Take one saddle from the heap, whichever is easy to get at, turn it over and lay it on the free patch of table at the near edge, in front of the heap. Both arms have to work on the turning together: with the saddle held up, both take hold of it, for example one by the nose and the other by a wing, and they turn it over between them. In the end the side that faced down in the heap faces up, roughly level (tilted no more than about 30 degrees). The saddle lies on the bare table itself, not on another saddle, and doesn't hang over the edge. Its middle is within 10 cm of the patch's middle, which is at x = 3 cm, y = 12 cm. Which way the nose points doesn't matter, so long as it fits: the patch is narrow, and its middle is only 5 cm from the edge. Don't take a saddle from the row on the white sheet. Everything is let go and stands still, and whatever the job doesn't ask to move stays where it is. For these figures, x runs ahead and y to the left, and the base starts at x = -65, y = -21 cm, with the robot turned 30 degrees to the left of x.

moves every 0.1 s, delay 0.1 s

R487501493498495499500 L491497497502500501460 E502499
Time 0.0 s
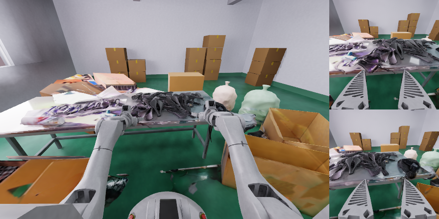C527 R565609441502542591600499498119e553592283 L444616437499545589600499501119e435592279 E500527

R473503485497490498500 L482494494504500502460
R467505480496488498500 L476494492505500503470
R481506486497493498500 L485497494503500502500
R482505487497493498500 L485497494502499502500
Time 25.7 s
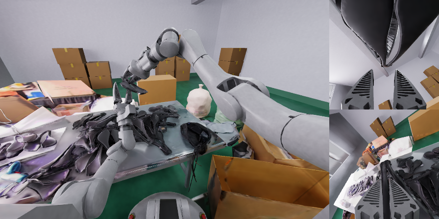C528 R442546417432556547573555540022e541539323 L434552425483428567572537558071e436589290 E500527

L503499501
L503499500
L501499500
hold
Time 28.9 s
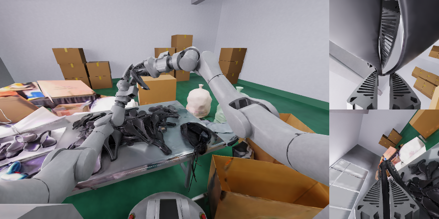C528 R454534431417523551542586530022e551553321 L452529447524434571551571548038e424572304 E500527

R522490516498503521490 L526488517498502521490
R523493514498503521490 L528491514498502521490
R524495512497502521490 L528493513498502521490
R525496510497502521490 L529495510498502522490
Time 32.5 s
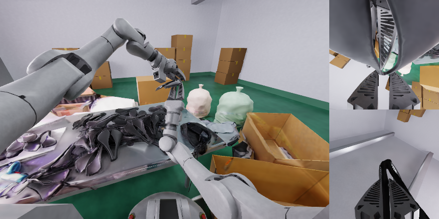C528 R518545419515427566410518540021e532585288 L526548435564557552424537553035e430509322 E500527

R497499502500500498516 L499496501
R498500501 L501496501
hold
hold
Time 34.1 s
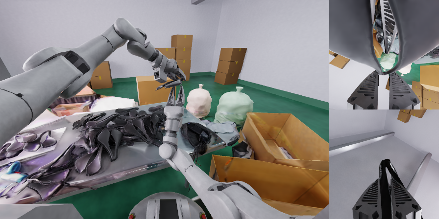C528 R516552412513427567411521540036e534590281 L526547433565556551426536557035e427508321 E500527

R504531476496501498500 L466499479505511503490
R508531477495502496500 L466505479505510503490
R511532478494502495500 L467511478504510504490
R514533478493502494500 L467514478504510503490e469497484
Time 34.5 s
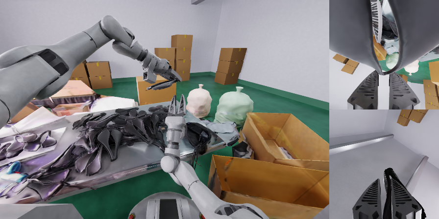C528 R518561404510429570413527540036e536595271 L517547424570556544434529569035e417507317 E500527

R519530481492503493500 L469517479504510503490
R523527483491504492500 L468515482505509502490
R524526484491504492500 L471519481504509502490
R516518489495503495500 L480516489501505502490
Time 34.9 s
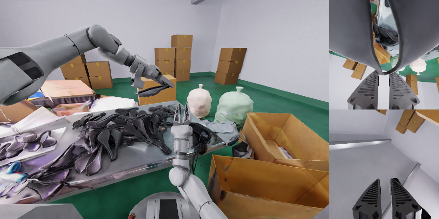C528 R525572397505437577418542540036e542601256 L505554414575556536445521581035e406507310 E500527

R517514492495503495500 L483519490501505502490
R522512494493503493500 L482524486503507502490
R526516492491504492500 L477530484503507502490
R518512493494503495500 L484521490501504501490
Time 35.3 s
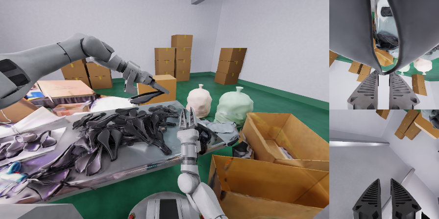C528 R531577395502443582424553539036e546602246 L499561409576557531453516587035e401510307 E500527

R518510495494502495500 L486523491501504501490
R522509497493503494500 L485530489501505501490
R527511496492504492500 L482537486501506502490
R518508496495502495500 L488524491501503501490
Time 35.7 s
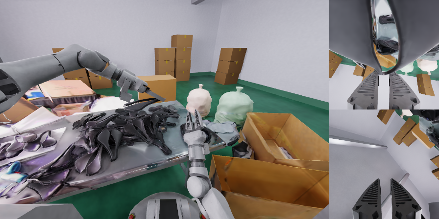C528 R538580395500450587431562536036e549603239 L494571404577557527459513590035e397513304 E500527

R518506497495502495500 L489524492501503501490
R522506498493503493500 L487532491501504501490
R528507498492504492500 L485539489501504501490
R518506497495503495500 L490526493
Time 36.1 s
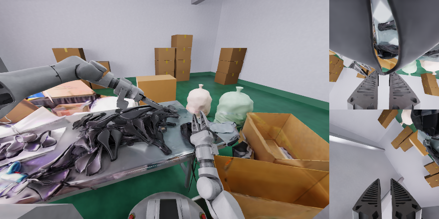C528 R544582395499457590437570533036e552603234 L491579402578558524463510592035e395517302 E500527

R517505498495503495500 L491527493500502501490
R522505500493503493500 L490533492500503501490e499506500
R528504500492503492500 L488540491500504501490
R517503499495502495500 L491521497
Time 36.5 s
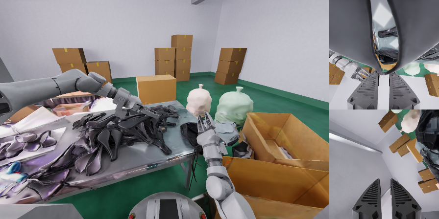C528 R553584396498466594446579528036e555602229 L488592398579558521469509595035e394521301 E500527

R517502499495502495500 L492524497501501501490
R522503501493503493500 L491534494500502501490
R528502501492504491500e504499493 L489542493500502501490
R518501500495502495500 L493528495
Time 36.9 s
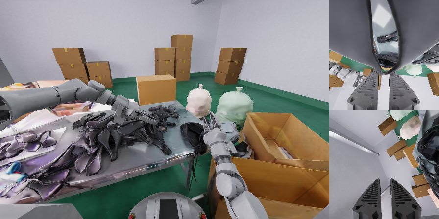C528 R559585396498473596453585523036e558602227 L485600397579559520471507595035e394524302 E500527

R518501500495502496500 L495528495500501500490
R522502502493503493500 L493534495500502501490
R528501503492504491500 L492542493e507512507
R518500501495503495500 L496527495
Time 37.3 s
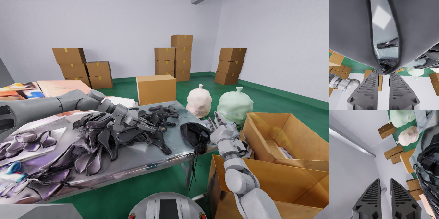C528 R568587398500484599463592515036e560602227 L483615394578560517474506596035e395529303 E500527

R517499501496502495500 L497522499501501499490
R522500502493502493500 L497528499
R528499503492504491500 L495542495499501501490
R517497502496502495500 L497529495
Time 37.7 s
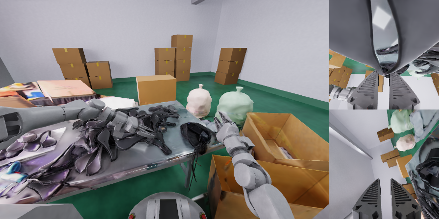C528 R575588399502493600472596507036e564602227 L482624394579559517476505597035e398533305 E500527

R518495503496502495500 L497528496499501500490
R522496505494503493500 L496535497
R525494506494503492500 L496541495500501501490e516516510
R517494504496502495500 L499529495e512508508
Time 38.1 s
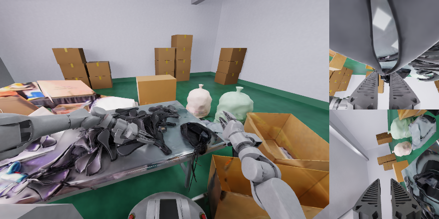C528 R583588401505501600481598500036e567602229 L480638391579560515478505597035e402539307 E500527

R509494501 L500516502
R504495500 L500515503
R503496500 L499520499
R502497500 L499518497
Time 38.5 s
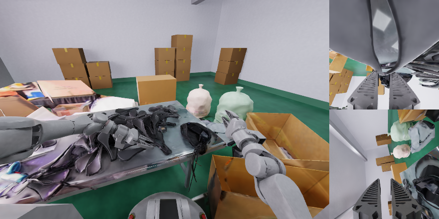C528 R584587401505502600483598499036e569603231 L480643392579560516478504597035e406542310 E500527

R502497500 L499515498
R502497500 L499512498
R502497500 L500510498
R502498500 L499510498e509503505
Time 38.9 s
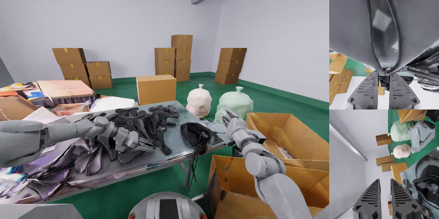C528 R585587401506502600483598499036e569603231 L480647392579560516478504597035e409545311 E500527

L499510499e510503505
L499504505
L500503503
L500503500
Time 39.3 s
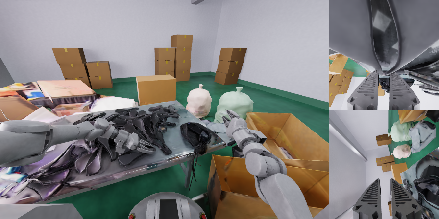C528 R585587401506502600483599499036e569603231 L480650392578560515478504597035e411546312 E500527

hold
hold
hold
hold
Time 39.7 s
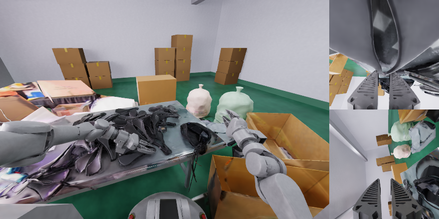C528 R585587401506502600483599499036e569603231 L480650392579560515478504597035e412547312 E500527

hold
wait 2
L500500500500500500520
L500500500500500500520
L500500500500500500519
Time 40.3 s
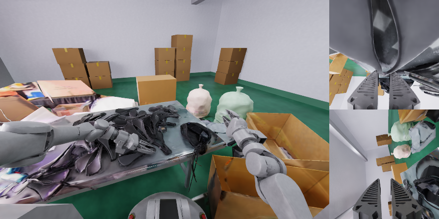C528 R585587401506502600483599499036e569603231 L480651392579560516477505597043e412547312 E500527

hold
hold
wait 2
L495480500
L490459499
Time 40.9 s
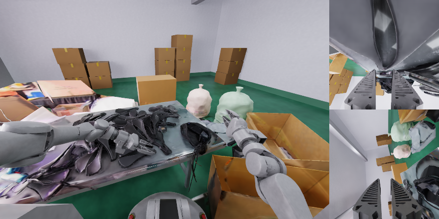C528 R585587401506502600483598499036e569603231 L481648391579559515478505597053e409544311 E500527

L481448500
L478448500
L477449499
L477449498
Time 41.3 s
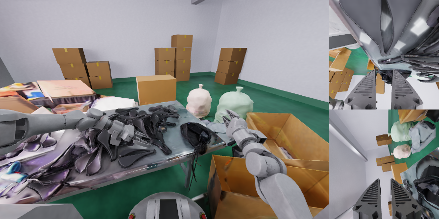C528 R585587401506502600483598499036e569603231 L474628390579559515478505597053e399533306 E500527

L484468499
L492487501
L498498500
hold
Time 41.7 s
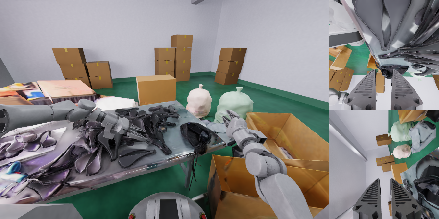C528 R585587401506502600483598499036e569603231 L471621390579560516477504597053e395528303 E500527

hold
hold
hold
hold
hold
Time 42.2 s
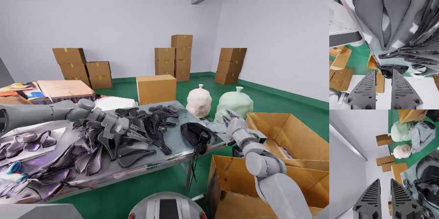C528 R585587401506502600483598499036e569603231 L470621390579560516477504597053e395527303 E500527

hold
hold
hold
hold
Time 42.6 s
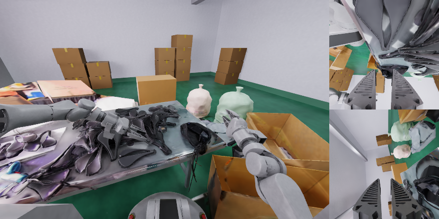C528 R585587401506502600483598499036e569603231 L470621390579560516477505597053e395527303 E500527

hold
hold
hold
hold
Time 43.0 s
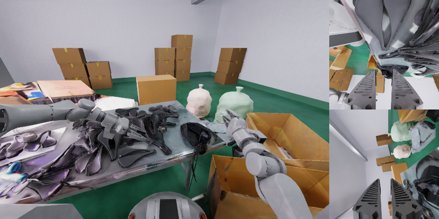C528 R585587401506502600483598499036e569603231 L470621390579560516477505597053e395527302 E500527

done
